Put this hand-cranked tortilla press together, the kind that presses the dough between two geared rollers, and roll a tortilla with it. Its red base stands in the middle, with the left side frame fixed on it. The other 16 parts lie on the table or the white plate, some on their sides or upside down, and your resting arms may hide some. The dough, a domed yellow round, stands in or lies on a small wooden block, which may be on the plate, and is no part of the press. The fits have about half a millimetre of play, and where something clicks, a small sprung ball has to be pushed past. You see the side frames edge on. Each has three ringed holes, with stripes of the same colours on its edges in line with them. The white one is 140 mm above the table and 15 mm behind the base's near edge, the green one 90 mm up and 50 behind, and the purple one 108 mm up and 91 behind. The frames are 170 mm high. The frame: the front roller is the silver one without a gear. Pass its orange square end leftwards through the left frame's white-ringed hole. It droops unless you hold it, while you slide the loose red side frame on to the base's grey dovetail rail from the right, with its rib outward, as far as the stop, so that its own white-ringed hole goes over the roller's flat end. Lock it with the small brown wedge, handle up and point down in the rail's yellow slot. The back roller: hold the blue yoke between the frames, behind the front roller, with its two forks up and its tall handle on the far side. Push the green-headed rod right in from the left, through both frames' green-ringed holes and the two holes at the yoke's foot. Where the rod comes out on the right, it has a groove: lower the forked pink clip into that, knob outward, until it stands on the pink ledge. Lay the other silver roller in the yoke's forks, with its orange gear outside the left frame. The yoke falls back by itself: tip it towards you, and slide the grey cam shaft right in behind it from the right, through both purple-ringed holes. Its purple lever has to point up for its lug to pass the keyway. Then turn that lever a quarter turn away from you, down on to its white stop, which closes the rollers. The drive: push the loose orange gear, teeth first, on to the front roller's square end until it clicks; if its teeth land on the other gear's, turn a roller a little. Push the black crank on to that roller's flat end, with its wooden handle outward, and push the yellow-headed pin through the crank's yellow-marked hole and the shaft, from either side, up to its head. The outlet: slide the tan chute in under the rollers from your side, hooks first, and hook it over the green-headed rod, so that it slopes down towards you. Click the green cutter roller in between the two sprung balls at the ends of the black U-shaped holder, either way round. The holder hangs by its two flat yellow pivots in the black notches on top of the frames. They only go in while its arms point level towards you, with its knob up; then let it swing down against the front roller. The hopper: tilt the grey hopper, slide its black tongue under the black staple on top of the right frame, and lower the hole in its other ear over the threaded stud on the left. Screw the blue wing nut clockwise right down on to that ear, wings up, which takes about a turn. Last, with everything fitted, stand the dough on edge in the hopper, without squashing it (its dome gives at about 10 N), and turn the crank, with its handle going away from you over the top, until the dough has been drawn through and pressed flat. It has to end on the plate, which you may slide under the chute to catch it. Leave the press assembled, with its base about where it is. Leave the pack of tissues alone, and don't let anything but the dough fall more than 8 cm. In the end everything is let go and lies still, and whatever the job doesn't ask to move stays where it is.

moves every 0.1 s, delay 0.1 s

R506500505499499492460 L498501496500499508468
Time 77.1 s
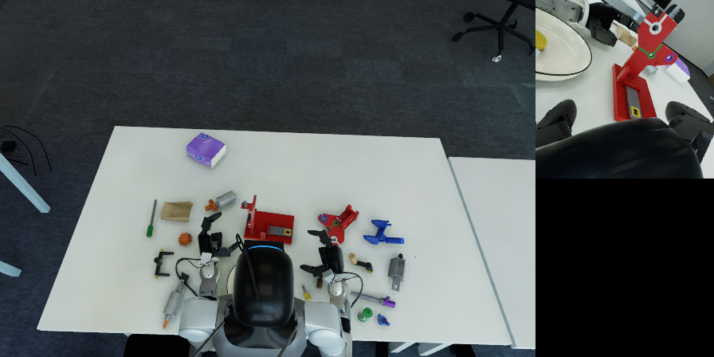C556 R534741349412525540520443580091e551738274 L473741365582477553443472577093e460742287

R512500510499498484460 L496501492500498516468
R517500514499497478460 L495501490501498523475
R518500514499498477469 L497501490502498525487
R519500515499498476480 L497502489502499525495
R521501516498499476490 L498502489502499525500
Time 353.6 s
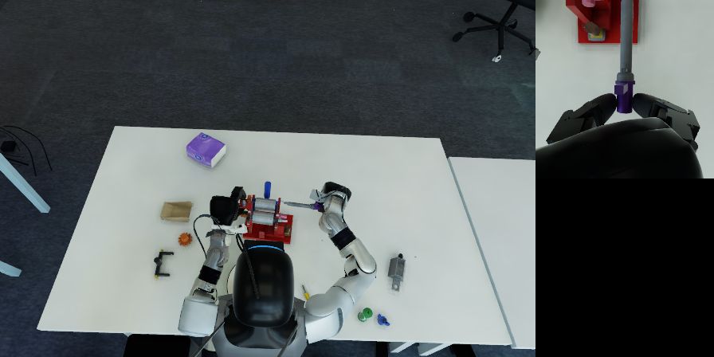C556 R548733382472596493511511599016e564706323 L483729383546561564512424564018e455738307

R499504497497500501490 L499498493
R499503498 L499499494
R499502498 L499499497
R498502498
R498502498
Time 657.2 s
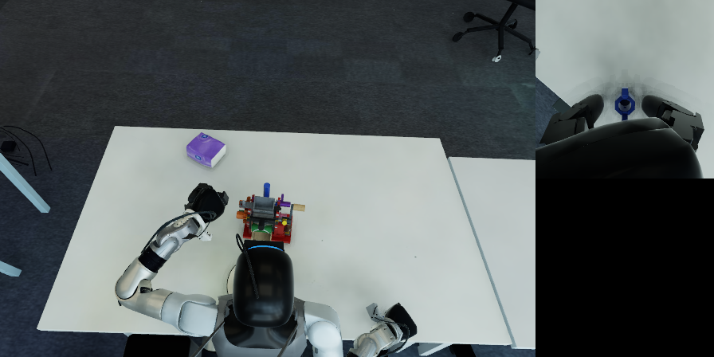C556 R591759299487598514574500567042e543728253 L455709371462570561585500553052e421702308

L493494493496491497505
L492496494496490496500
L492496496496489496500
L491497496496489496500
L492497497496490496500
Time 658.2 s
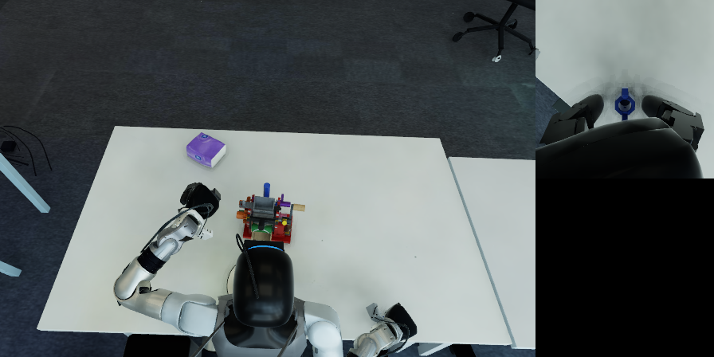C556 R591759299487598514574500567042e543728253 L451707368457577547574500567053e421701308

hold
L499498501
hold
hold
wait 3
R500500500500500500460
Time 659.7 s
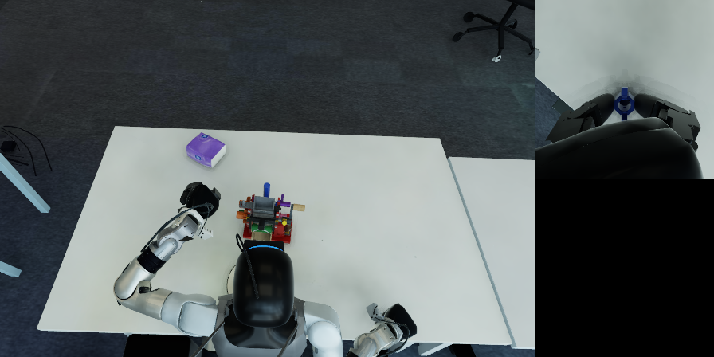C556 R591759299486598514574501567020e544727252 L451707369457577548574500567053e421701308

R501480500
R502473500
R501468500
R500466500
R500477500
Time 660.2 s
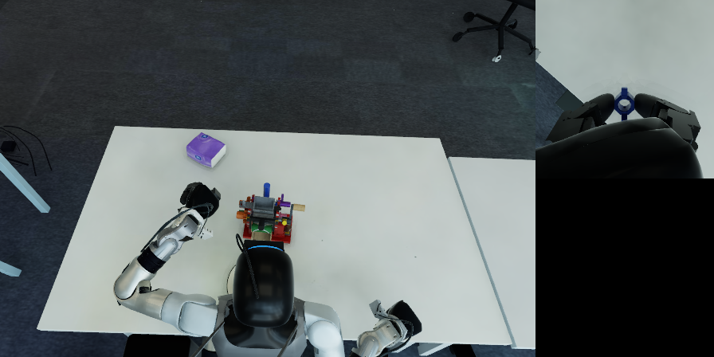C556 R591748299487598513574501567020e546726252 L451707369457577547574500567053e421701308

R501488500
R501497499
hold
hold
hold
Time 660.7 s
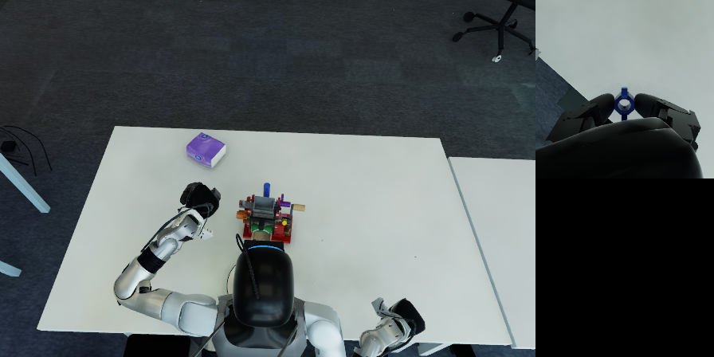C556 R591746299487598514574500567020e547725251 L451707369457577547574500567053e421701308

hold
hold
hold
hold
hold
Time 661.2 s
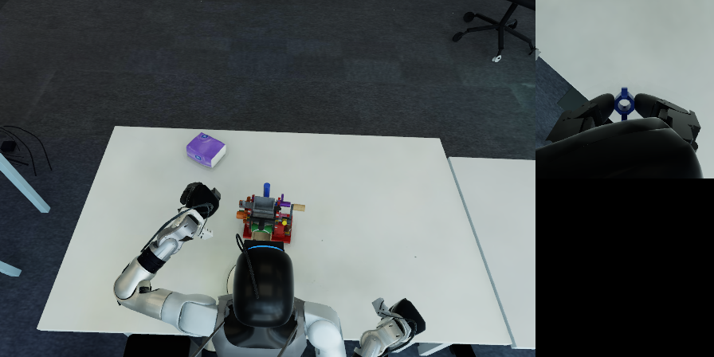C556 R591745299486598514574501567020e549725252 L451707369457577547574500567053e421701308

R490497511501496504490
R481493522502491508490
R478491525503489509490
R478491528503488509490
R480491532504488510490
R481490534504488509490
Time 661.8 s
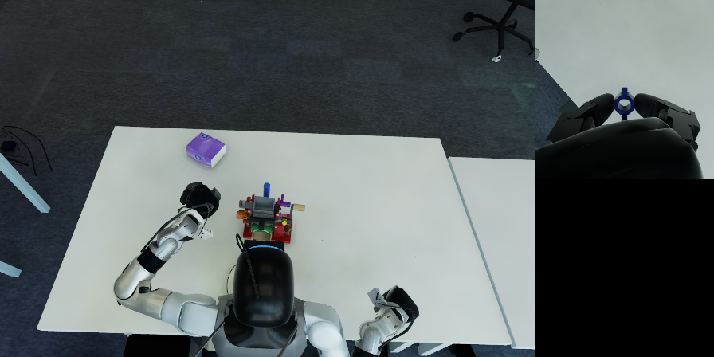C556 R583741312473595516561505579020e555725257 L451707369457577547574500567053e421701308

R482491533504489509490
R483490533504488508490
R483489536504488508490
R488493525502492506490
R487493524502492505490
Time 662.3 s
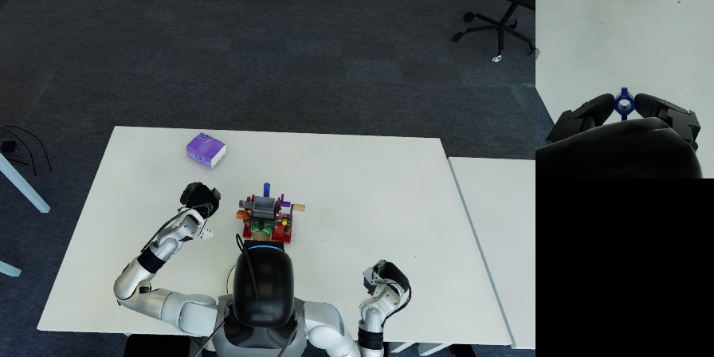C556 R578736325462591516548504588020e563727267 L451707369457577547574500567053e421701308

R484491527503491505490e510503528
R481486534504488505490e512502536
R486491525502492504490
R486491523502493502490
R482488525503492502490
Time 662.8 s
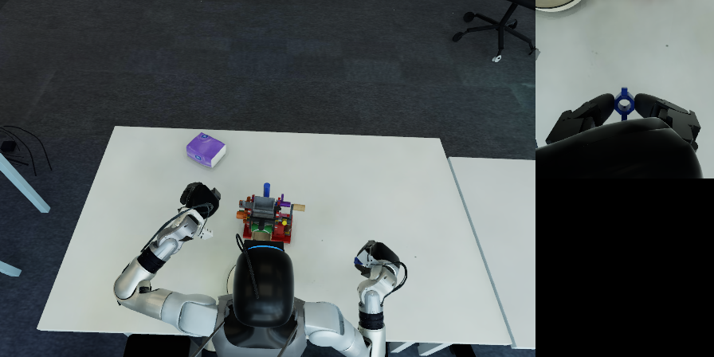C556 R570731337454587515534502594020e568726280 L451707369457577547574500567053e421701308

R478483531504489501490
R484489522502492501490
R482490520502493501490
R477488522502492501490
R472482527504490500490
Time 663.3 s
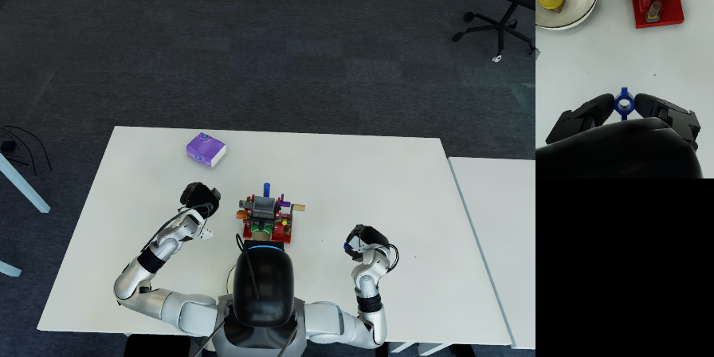C556 R562725347451586513522498598020e570724290 L451707369457577547574500567053e421701308

R480488520503493500490
R478490517502494500490
R475487518502493499490
R469483522504491498490
R478489516502494498490
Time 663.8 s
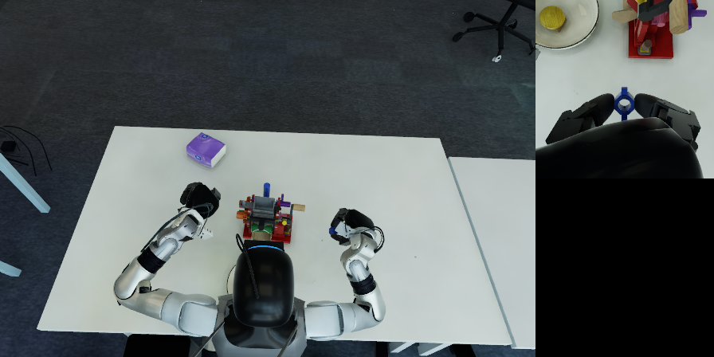C556 R551718356449585510508493599020e570720303 L451707369457577547574500567053e421701308

R476490515502494498490
R472487516502493498490
R465483519504491498490
R474489514502494498490
R473491513502494498490
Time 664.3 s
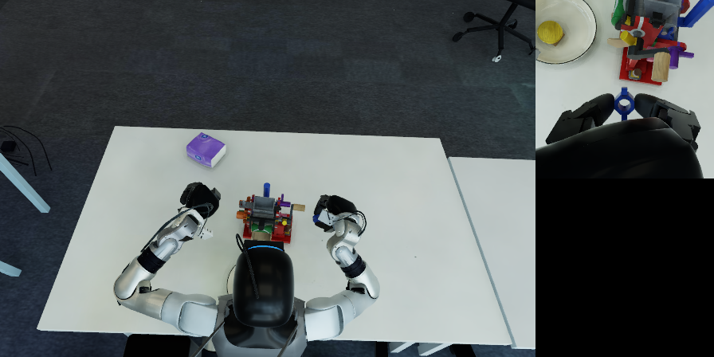C556 R539713362450586507496490599020e567716314 L451707369457577547574500567053e421701308

R470488514503493497490
R463484516504491497490
R473488512503494497490
R472490511503494496490
R468488512504492496490
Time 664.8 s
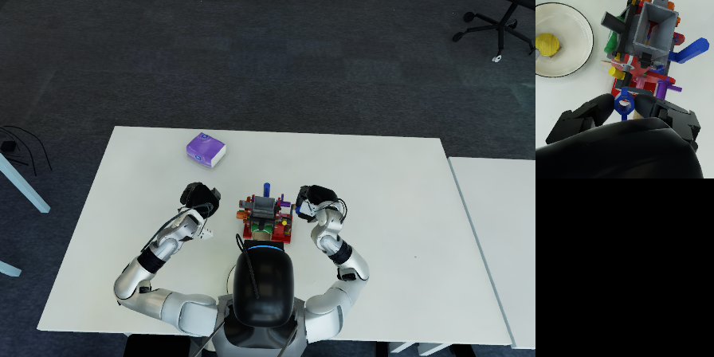C556 R527710367452588503485489598020e560712324 L451707369457577547574500567053e421701308

R461485514505490495490
R471488511504493495490e482484516
R470488511504493495490e481483515
R466489510503491495490
R458489510503489494490
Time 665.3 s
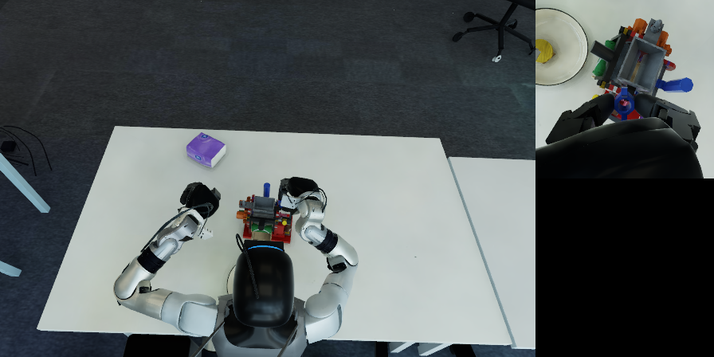C556 R512707371457590499471487595020e552707330 L451707369457577547574500567053e421701308

R469491508503492494490
R468492507503491493490
R467492508503489493490
R463491507503487493490
R476491506504492495490
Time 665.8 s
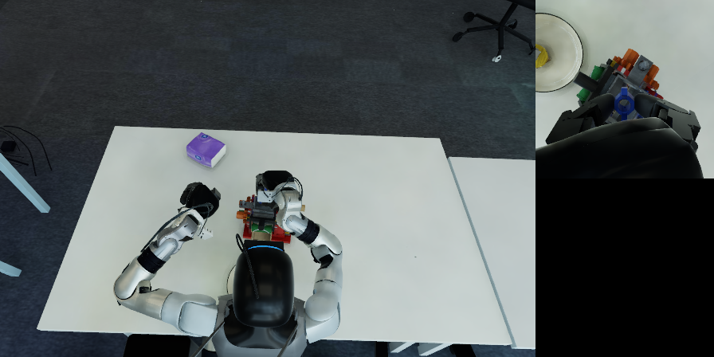C556 R498706374465593493456490589020e542703335 L451707369457577547574500567053e421701308

R479493504503492494490
R480494504503491493490
R478494503503490493490
R482494503503491494490
R485493502503493496490
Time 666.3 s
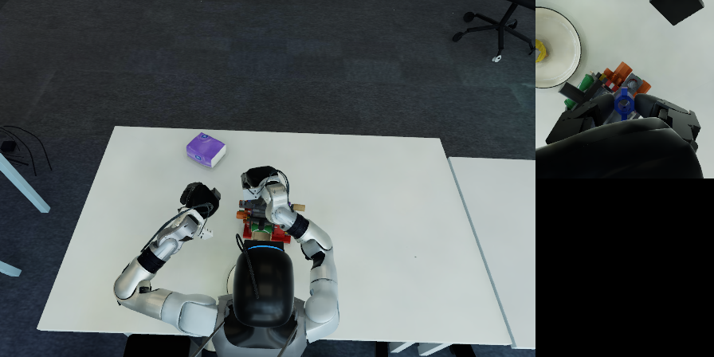C556 R490707376474596489445495583020e535701336 L451707369457577547574500567053e421701308

R487494501503492495490
R488495501503491494490
R489496501502490493490
R489496501502490493490
R490495500503492495490
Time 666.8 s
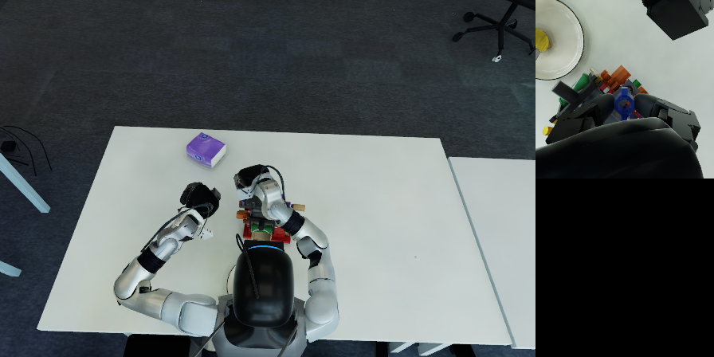C556 R487709376483597485436501577020e533699336 L451707369457577547574500567053e421701308

R493493500503495497490
R494491499504497499490
R494490499503498499490
R494489499504498500490
R494489499504498500490
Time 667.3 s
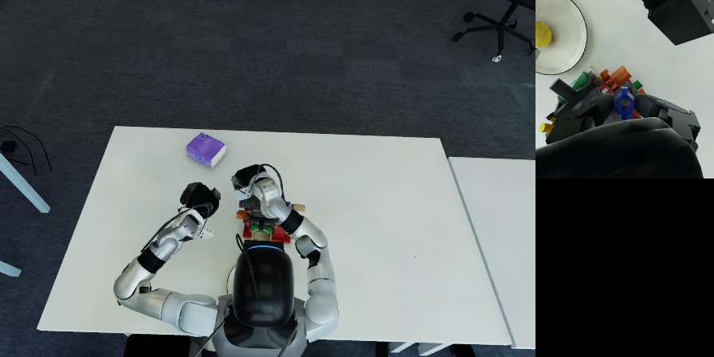C556 R487710377486598484433502575020e532699336 L451707369457577547574500567053e421701308

R495489500504498500490
R495489500504498500490
R495489499504498500490
R495489500503499500490
R495489500503499500490
R495490500503499500490
R495489499504499500490
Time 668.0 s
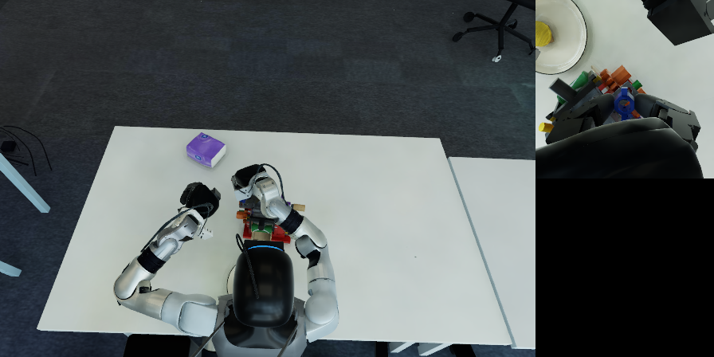C556 R487710377486598484434502575020e532699336 L451707369457577547574500567053e421701308

R495489499504499500490
R494489499504498500490
R495490499503498499490
R495490499503498500490
R495490500503499500490
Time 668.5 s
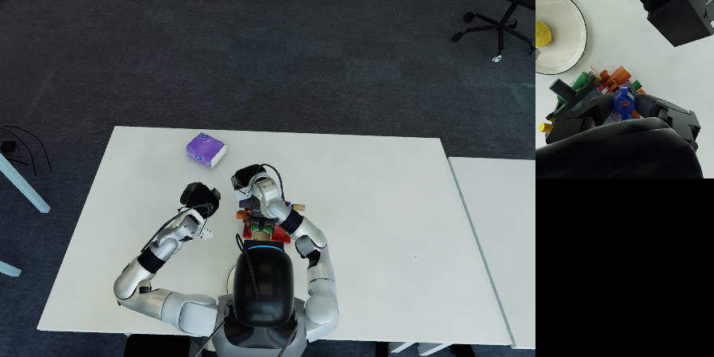C556 R487710377485598484433502575020e532699336 L451707369457577547574500567053e421701308

R495489500504499500490
R495490500504499500490
R495490499504498500490
R495489499503498500490
R495490499503498500490
R495490499503499500490
R495489500504499500490
R495489500504499500490
R495489499503498499490
R495490499503498500490
R495490499503499500490
R495490499504499500490
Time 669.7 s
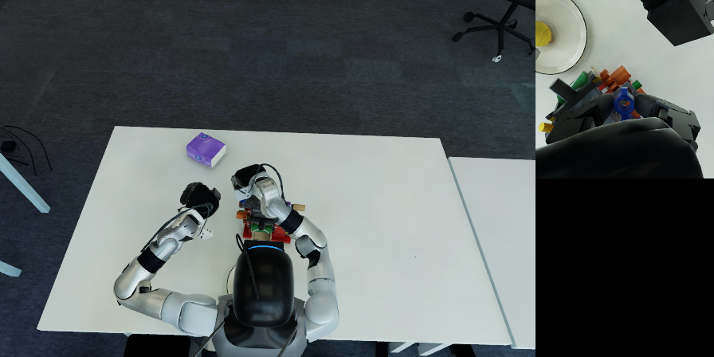C556 R487710377485598484434502575020e532699336 L451707369457577547574500567053e421701308

R495490499504499500490
R495490499503498499490
R495490500503498499490
R495490500503498499490
R495490499503499500490
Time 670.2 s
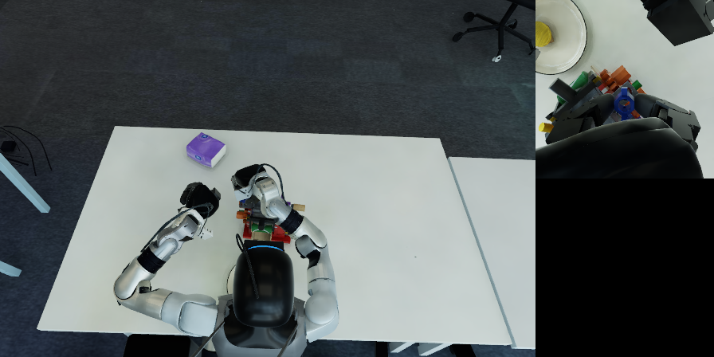C556 R487710377486598484433502575020e532699336 L451707369457577547574500567053e421701308

R494489499504499500490
R494489499504499500490
R494489499504498500490
R494490498504498499490
R494490499504498500490
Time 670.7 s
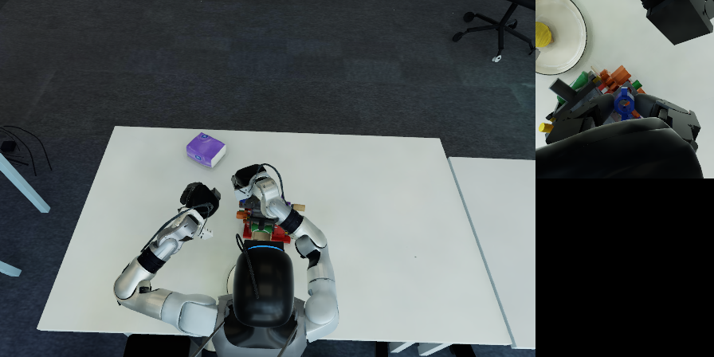C556 R487710377485598484434502575020e532699336 L451707369457577547574500567053e421701308

R495490499504498500490
R495490499503498500490
R495489499503498500490
R495489499503498500490
R495489500504499500490
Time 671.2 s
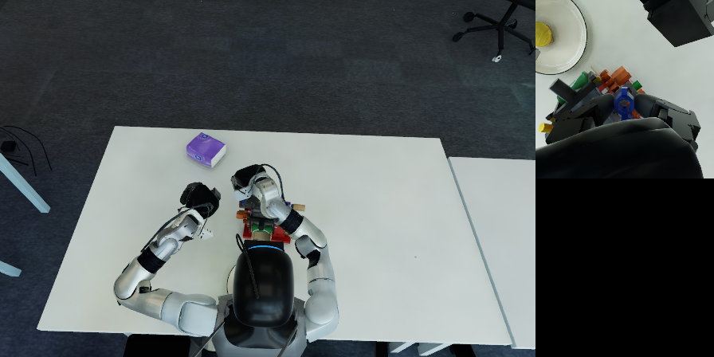C556 R487710377486598484433502574020e532699336 L451707369457577547574500567053e421701308

R495489500504499500490
R495489500504499500490
R495489499503499500490
R495489499503499500490
R495489499503498500490
R495489499504498500490
R495489499504498500490
R495489500504499500490
R495489500503499500490
R495490500503499500490
R495490500503499500490
R495489499504499500490
